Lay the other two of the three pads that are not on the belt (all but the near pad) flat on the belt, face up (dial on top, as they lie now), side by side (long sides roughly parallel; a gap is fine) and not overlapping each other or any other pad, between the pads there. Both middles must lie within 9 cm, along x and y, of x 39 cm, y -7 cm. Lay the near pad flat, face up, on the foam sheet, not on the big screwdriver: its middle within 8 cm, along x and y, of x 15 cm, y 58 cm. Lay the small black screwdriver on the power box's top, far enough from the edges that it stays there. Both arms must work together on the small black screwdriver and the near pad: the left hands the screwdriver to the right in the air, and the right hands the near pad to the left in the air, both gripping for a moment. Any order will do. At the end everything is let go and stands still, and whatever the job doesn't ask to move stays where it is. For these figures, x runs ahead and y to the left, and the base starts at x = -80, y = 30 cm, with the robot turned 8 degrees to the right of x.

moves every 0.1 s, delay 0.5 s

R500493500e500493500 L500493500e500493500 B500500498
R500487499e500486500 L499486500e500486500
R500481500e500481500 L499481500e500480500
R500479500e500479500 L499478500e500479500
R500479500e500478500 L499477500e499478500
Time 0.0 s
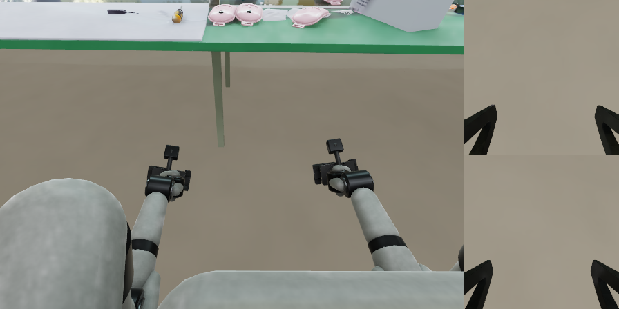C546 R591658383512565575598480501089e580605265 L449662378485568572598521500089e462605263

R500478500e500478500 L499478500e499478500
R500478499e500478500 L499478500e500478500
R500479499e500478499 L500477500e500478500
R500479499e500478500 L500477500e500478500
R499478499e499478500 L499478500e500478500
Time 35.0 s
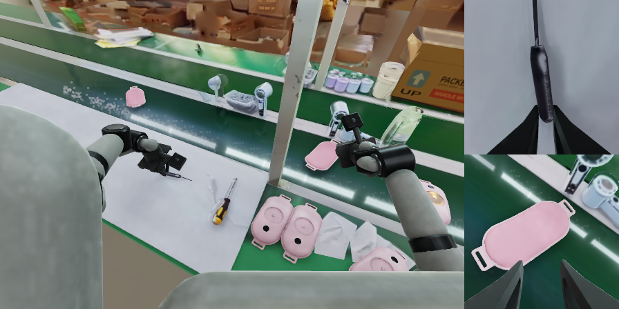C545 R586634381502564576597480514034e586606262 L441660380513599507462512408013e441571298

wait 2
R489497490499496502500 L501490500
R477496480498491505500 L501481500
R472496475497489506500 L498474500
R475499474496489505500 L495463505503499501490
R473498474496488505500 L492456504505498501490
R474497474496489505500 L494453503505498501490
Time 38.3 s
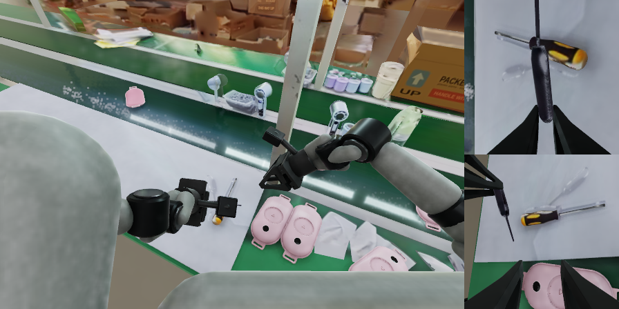C545 R514624341430571501536534587034e601585275 L480635338521583552486555418013e413550268

R483503499499496500500 L500497503
R484507496498497501500 L501497502
R486505497
R489502498
R490502498500498500500
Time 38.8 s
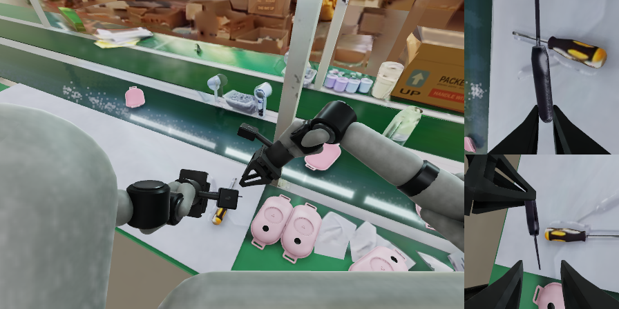C545 R505622341430570487523540589034e595581286 L480632339521582553485557419013e413548269

R492504499 L499501498e503491504
R492503499500498500500 Le503491505
R491501499 L500497502
R493502499 L501496502
R495500499
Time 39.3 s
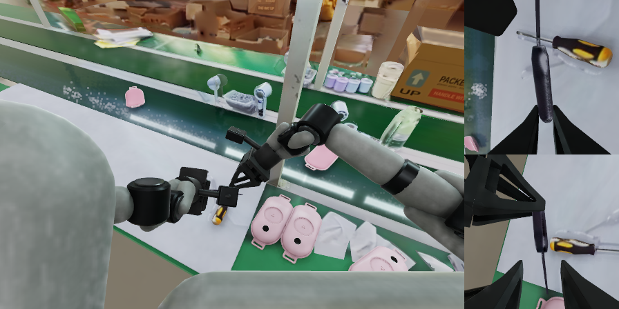C545 R498625340430569482519542589034e590582289 L481631340521581554485558420013e414546269

R497500500
hold
hold
hold
hold
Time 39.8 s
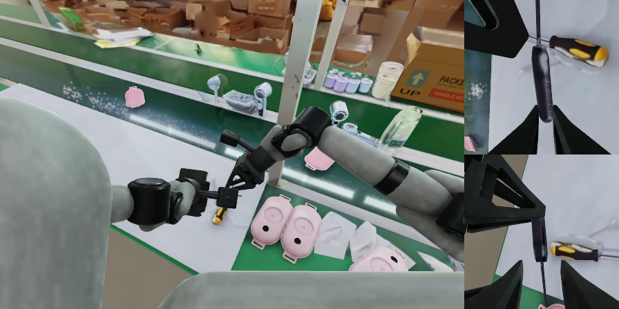C545 R496626339431569481518542589034e588582290 L480632340521582554485557419013e414545270

hold
hold
hold
R496503498499499500500
R492506497
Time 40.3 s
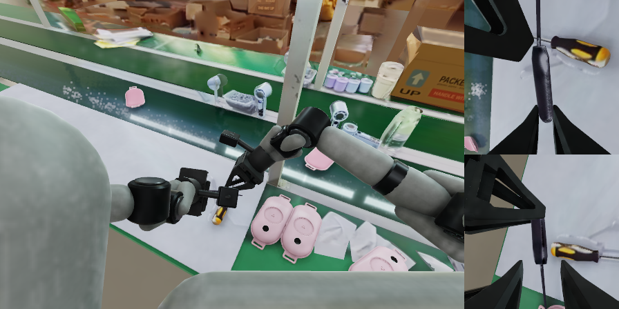C545 R495626339430569481518542589034e588583290 L481631340521581554485557419013e415545270

R493504497
R493502497
R494505497
R493507497
R496504498
R496503499
R495504498
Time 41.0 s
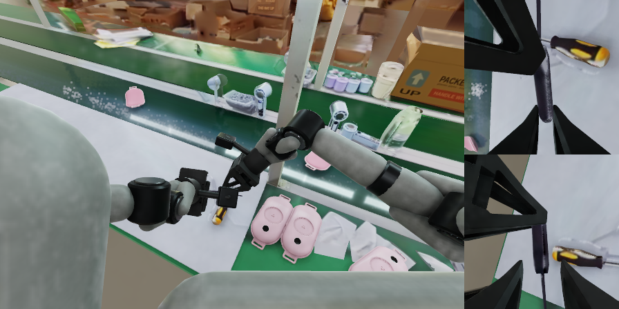C545 R493628339431569480517542589034e586583290 L481632340521582554485557419013e415545270

R494505497
R496504498
R497502500
R498502500
R499501499500500500465
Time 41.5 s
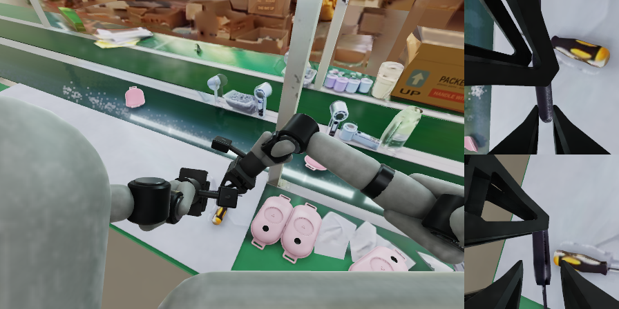C545 R490630338431569480517543589034e584584290 L481632340521582554485557419013e415545270

R500501499500500500465
R500501500500500500481
R500500499499500500485
R500500499499500500485
R500500499499500500485
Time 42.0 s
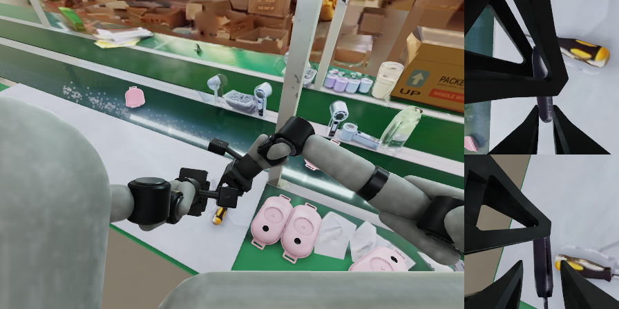C545 R488631337431569480516543589027e583585290 L481632340521582554485557419012e415545270

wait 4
L500500500500500500524
L500500501500500500524
L500499500500500500519
R500498500
R500498500
R500498500
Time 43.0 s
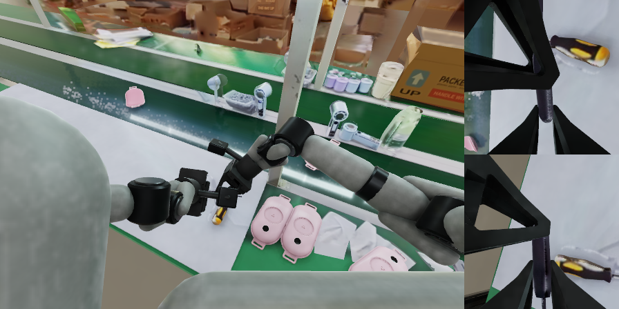C545 R488632337431569480516543589015e583585290 L480632340521582554485557419014e415545271

R500498500
L497489494
L495479487
R514496494501501500490 L492474484
R527494489502502499490 L489476486
R536495487503503499490 L490476485
R528500494502503498490 L494484490e502475489
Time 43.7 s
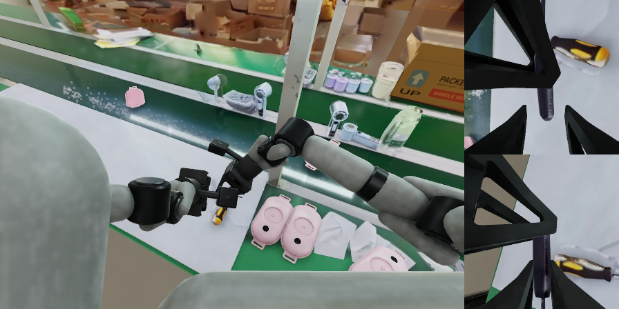C545 R489632337431569480517543589015e584585289 L481631339521581554485557419034e414543269

R526499492502503498490 L496493496e504483498
R529494490503503499490 L497495505
R536493488503503499490 L503495504
R526499493502503499490 L502498501
R524498492502503499490 L501498501
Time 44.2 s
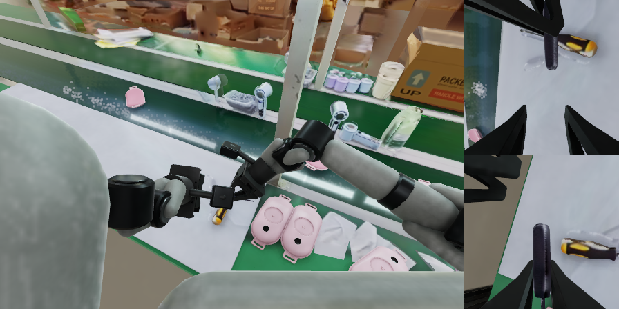C545 R499630332431570482518541589015e593584284 L478620331521582553485556419034e413534263

R527494489503503499490 Le504492504
R536494487503503498490 Le505491505
R525499491502502499490e522474486 L501496503
R524499491502502499490e522468487 L502497502
R530494490503503498490
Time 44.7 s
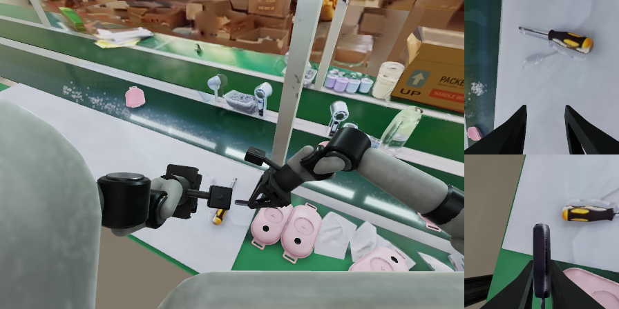C545 R510628327430570487521538590015e604580274 L477620331521582554485557419034e414530262

R539494489504504497490 L499501498
R524498490
R525500489501502498490e512454491 Le505491504
R529495489502503499490e510439490 Le505491505
R540494488503503496490 L500496503
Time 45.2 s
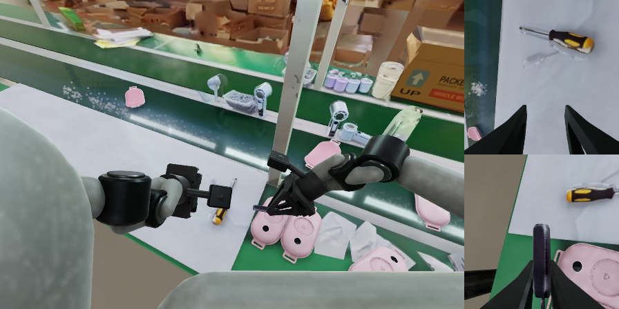C545 R522625322430571491524535591015e614570267 L477619332521582554485557419034e415528263

R527496494503502496490 L501497502
R524496490502503498490
R527494488502504499490
R538495486502504497490
R526496493502503498490
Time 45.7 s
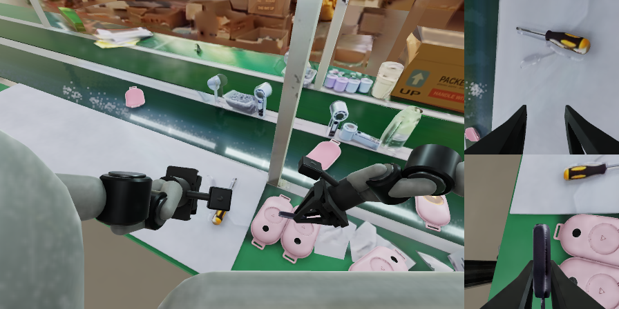C545 R536623316430572497528531591014e621548259 L477620331520582553485557419034e416527264

R526495493502504497490e492474486 Le505493504
R529494490503504498490e490473482 Le505492504
R536491494505504498490 L500497503
R526492499504503498490 L500498502
R527497491501504497490
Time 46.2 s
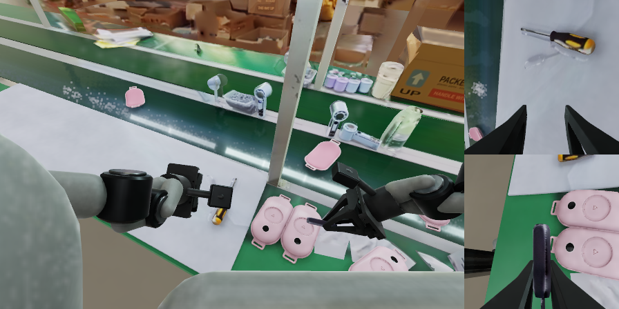C545 R551621309432574503533527590014e619523253 L477619332521581554485557419034e416526264

R530496488502505498490
R540495487503506497490e488480483
R527496493502504497490e493490485
R524494495503504498490
R528492493504505499490 Le504494503
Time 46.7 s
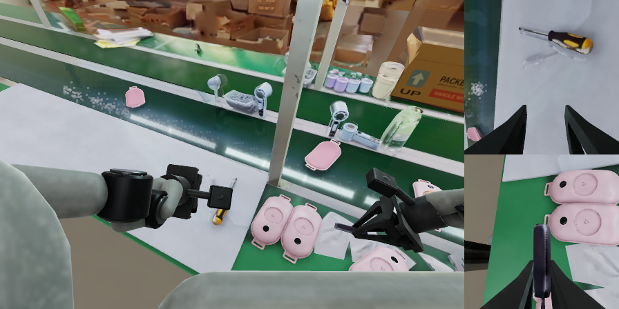C545 R562619305433574509539524589015e615512248 L477619331521582554485557419034e417525265

R539496485502507497490 Le504493504
R527497492501505497490 L501497502
R524496492502505498490 L501497502
R529495489503507499490e495494490
R539496485502509497490e494493489
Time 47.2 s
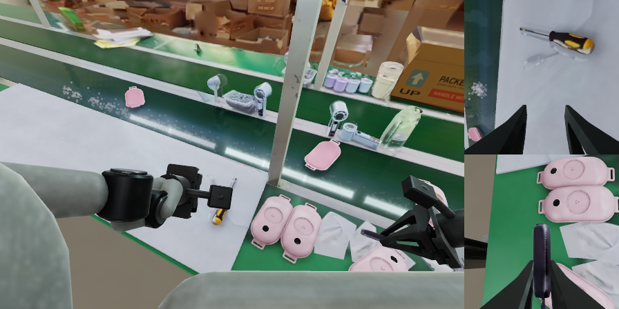C545 R574617299435574518547520586015e611506243 L477620331521582554485557419034e417525265

R525495494502505498490
R522494495502506499490
R528495490502508499490
R539496485502510497490
R525496491502506498490
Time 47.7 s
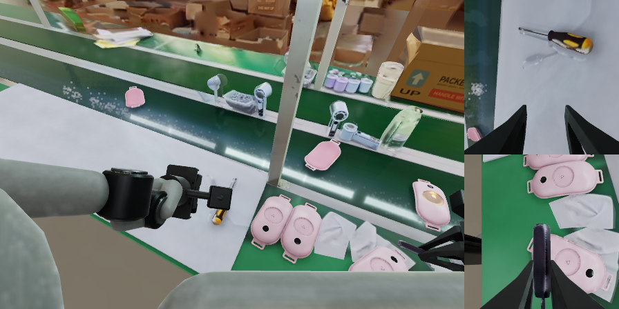C545 R592617291441576527558517580015e607502239 L477619332521582554485557419034e418523266

R523497491501507498490
R529497489502509498490 Le503495503
R538497484501511497490 Le504495503
R525497491501507498490 L501497502
R522497492501506499490 L501498501
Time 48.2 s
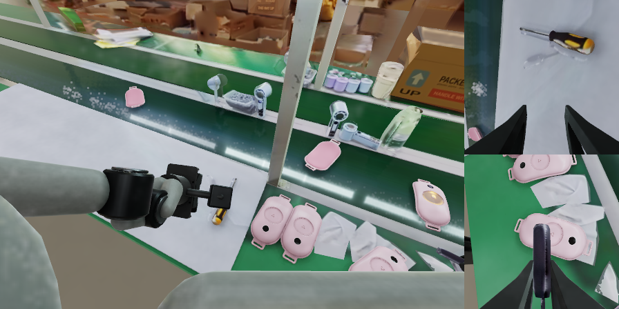C545 R605615287446576536567512573015e606501238 L477619332521582554485557419034e418523266

R528497488502508498490
R537498483501510497490
R521499491501507499490
R520499493501506499490
R526498490502508499490
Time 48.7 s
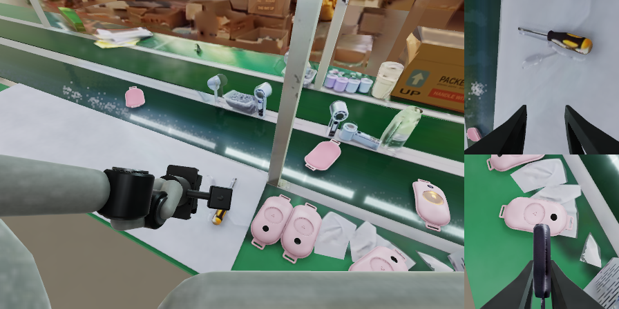C545 R616614283453576545576509564015e606501237 L477620331521582554485557419034e419522267

R536498485501510498490
R522498490501506498490
R520499492501506499490
R524499491502507499490
R528499488501508498490
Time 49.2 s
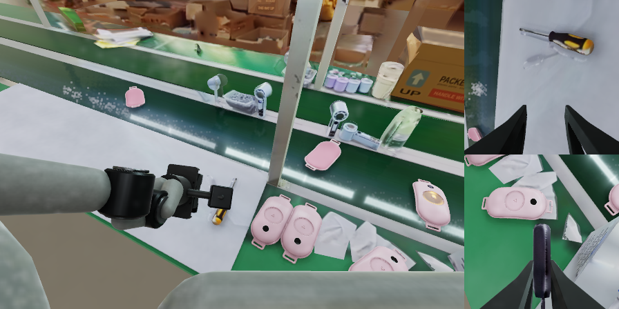C545 R630613277462576552585505553015e606503238 L478619332521582554485557419034e419522267

R521499491501506498490
R510500496
R506506498500501500490
R505510498500501500490
R505511497500502500490
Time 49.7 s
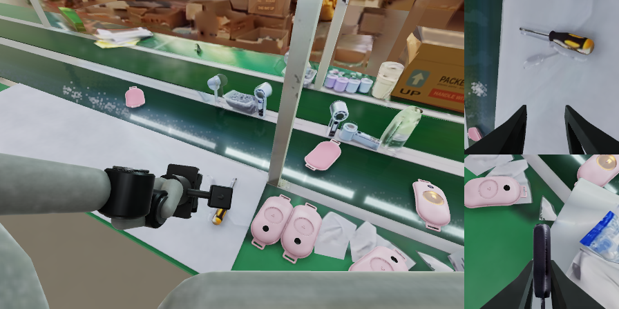C545 R644612271473576558591502541015e608506238 L477619332521582554485557419034e419522267

R504509499
R505507500
R505506499501502499490
R505506498
R505506499
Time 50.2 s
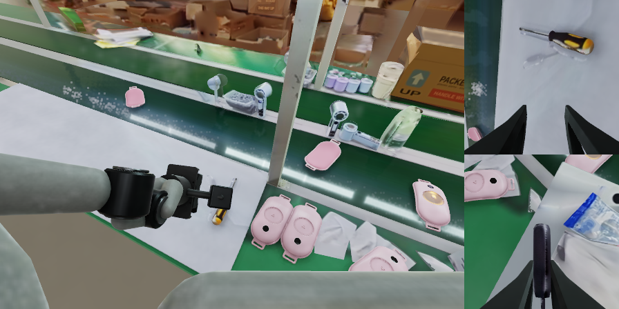C545 R649614268476577560593501536015e611510239 L477619332521582554485557419034e419522267

R505504500
R503502500
hold
hold
hold
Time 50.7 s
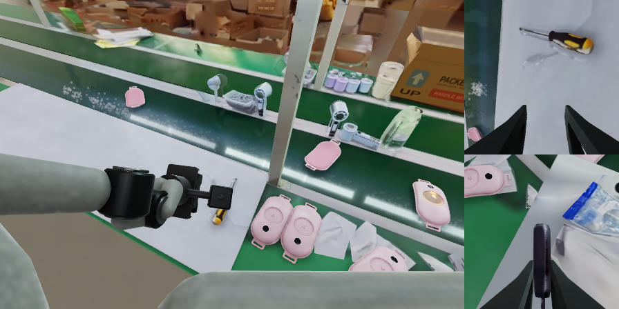C545 R651618268477576560594501535015e612513241 L477619332521582554485557419034e419522267

hold
hold
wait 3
R500503495500504499490
R499507492500506499490
R496508492500505500490
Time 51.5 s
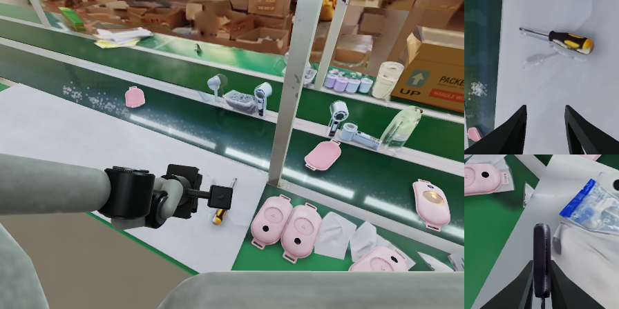C545 R651619268478576561594500534015e613515241 L477619332521582554485557419034e419522267

R495506497501503501490
R496506499
R497507500
R497508502
R500506500
R500504500
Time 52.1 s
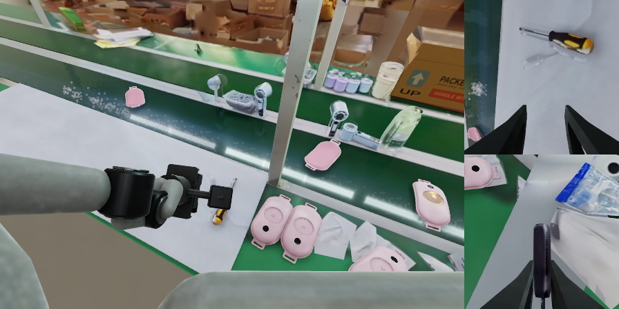C545 R652621264484577562596498528014e614516242 L477619332521582554485557419034e419522267

hold
R500500500500500500521
R500499500500500500521
R500499500500500500518
hold
